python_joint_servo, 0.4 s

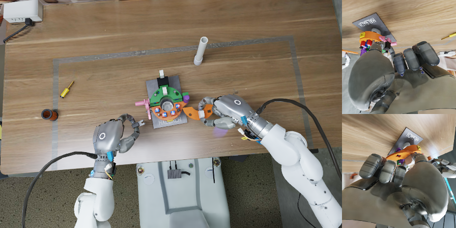R joints -71 -44 -4 -123 -17 -2 28, 451 -90 149, -1 59 -81, -100 -3 -1, 24, tips -54 -144 235, -53 -176 234, -27 -142 136, -6 -143 132, 16 -145 128. L joints 82 50 14 -144 33 43 -8, 440 143 138, 24 -46 -86, 92 40 5, 12, tips -44 158 223, -44 178 224, -21 153 128, -1 156 123, 20 157 118. Camera 347 29 888, 16 -2 -99, -11 -99 0
right.servo_j([-1.243, -0.766, -0.066, -2.154, -0.305, -0.039, 0.484])
right.gripper.move(0.024)
right.move_thumb(-0.054, -0.144, 0.235)
right.move_index(-0.053, -0.176, 0.234)
right.move_middle(-0.027, -0.142, 0.136)
right.move_ring(-0.006, -0.143, 0.132)
right.move_little(0.016, -0.145, 0.128)
left.servo_j([1.431, 0.878, 0.238, -2.516, 0.578, 0.755, -0.137])
left.gripper.move(0.012)
left.move_thumb(-0.044, 0.158, 0.223)
left.move_index(-0.044, 0.178, 0.224)
left.move_middle(-0.021, 0.153, 0.128)
left.move_ring(-0.001, 0.156, 0.123)
left.move_little(0.020, 0.157, 0.118)

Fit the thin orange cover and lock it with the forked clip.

right.servo_j([-1.137, -0.700, -0.198, -2.154, -0.347, -0.090, 0.481])
right.gripper.move(0.011)
left.gripper.move(0.000)
